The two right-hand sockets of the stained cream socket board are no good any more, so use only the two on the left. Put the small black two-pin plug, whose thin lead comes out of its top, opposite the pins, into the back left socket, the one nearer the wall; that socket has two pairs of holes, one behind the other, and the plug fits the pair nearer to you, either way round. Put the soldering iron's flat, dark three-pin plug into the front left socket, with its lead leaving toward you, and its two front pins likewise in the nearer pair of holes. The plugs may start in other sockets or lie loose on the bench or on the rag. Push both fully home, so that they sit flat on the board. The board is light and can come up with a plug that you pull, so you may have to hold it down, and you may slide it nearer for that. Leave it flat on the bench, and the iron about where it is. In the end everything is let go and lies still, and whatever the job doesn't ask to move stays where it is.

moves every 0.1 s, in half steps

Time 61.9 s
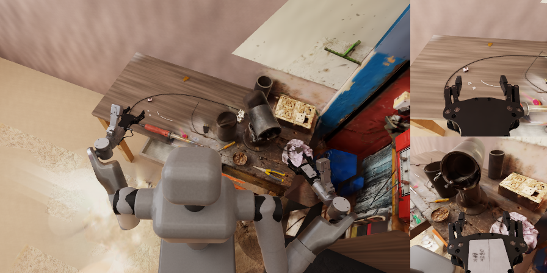C563 R605752357465527590593500536070e575760245 L423753415532525591595496468070e425779293

R496496506503500501500e499502503
R489482523510500506500e501510511
R476460546522498513500e501522524
R463438564530496520500e501532538
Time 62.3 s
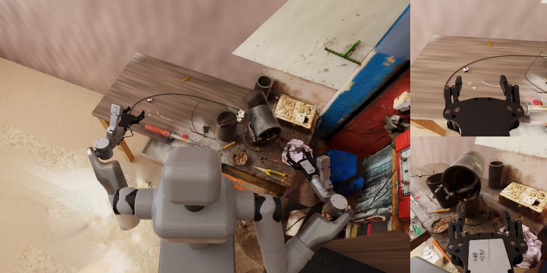C563 R603747363464515592593502536070e575763248 L423753415532525591595496468070e425779293

R453418575539496528500e500538549
R447396582544496534500e500544563
R442380581545492540500e501546573
R438366576546490546500e502544584
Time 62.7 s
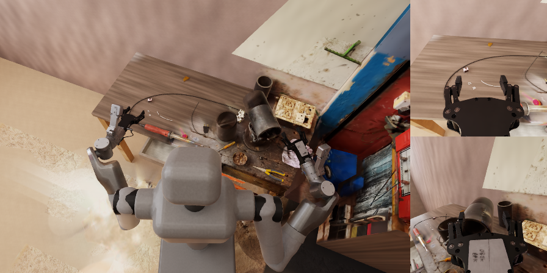C563 R593725379463477590590516541070e575771260 L423753415532525591595496468070e425779293

R437356570544486552500e501542591
R433352558539480556500e501536600
R430356548532474555500e499530606
R424362540525468554500e500522607
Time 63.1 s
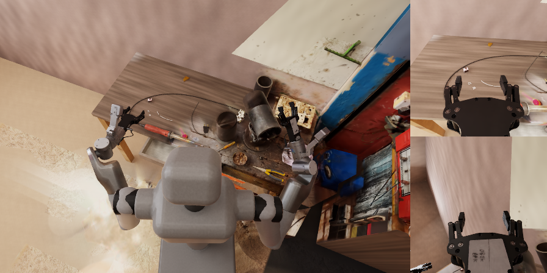C563 R581697391469442575572538559070e575777280 L423753415532525591595496468070e425779293

R417370535519464551500e499514606
R408380526512460546500e498506604
R401394516505458538500e498498597
R396408507501458529500e498492590
